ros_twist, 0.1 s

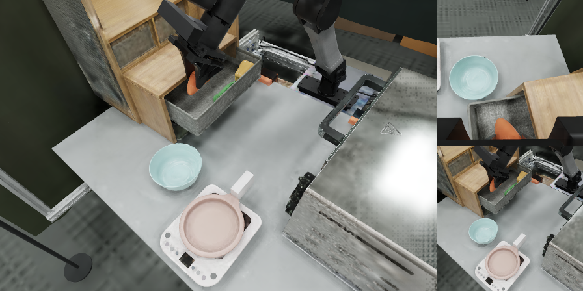R 448 -165 195, 59 -28 -76, -21 -96 20, 31. Camera 786 218 602, -44 -43 -79, -63 77 -7

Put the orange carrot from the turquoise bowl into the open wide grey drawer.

twist: {linear: {x: -0.003, y: -0.004, z: -0.047}, angular: {x: 0.01, y: 0.16, z: 0.07}}
gripper: {position: 0.001}
